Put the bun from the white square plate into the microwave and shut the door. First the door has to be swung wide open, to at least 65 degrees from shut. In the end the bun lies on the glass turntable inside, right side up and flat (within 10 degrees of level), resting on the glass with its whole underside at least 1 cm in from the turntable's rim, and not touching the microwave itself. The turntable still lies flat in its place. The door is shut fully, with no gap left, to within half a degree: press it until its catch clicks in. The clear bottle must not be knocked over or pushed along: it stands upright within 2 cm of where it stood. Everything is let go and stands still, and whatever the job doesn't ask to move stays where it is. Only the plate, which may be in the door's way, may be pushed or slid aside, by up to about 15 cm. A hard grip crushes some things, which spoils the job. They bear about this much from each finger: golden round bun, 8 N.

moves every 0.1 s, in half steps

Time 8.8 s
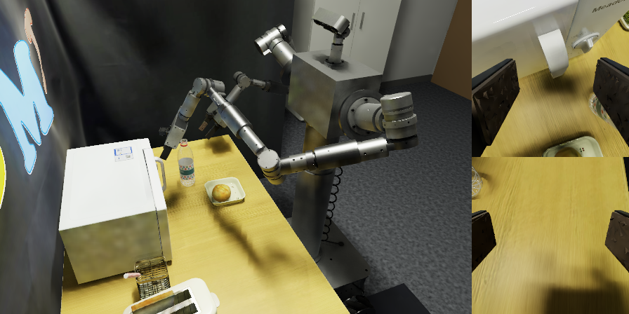C535 R464713596439574470455500589078e587687657 L434684515453588501502500600053e524646447

R565520394509480482500
R567520393509478482500
R567518393511478483500
R567518395513478483500
R567516393513478483500
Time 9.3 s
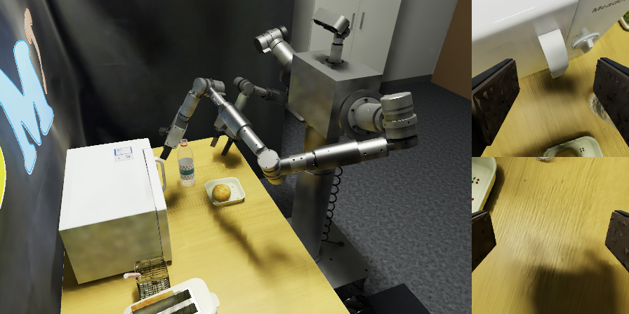C535 R482719569459586468439500579078e578695640 L434684515453588501502500600053e524646447

R567516393513478483500e437530440
R567514393514478484500e425530443
R569514395514478486500
R569514400514480486500
R560510413513482488500e434510437
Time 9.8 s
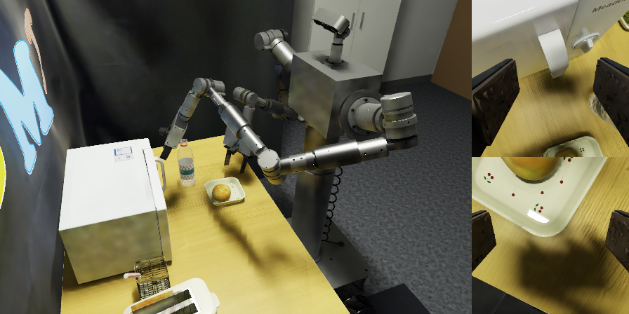C535 R500724542478594474424500565078e565699623 L434684515453588501502500600053e524646447

R549506426512486490500e422512452
R532508448511488493500
R523504462506492496500
R513502481e467504490
R505500493e470506502
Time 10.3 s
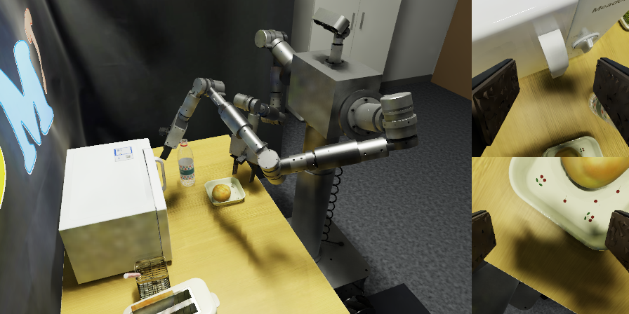C535 R508725531485597479420501560078e554701615 L434684515453588501502500600053e524646447

hold
hold
hold
R487520500
R475542497
R481552499e466510528
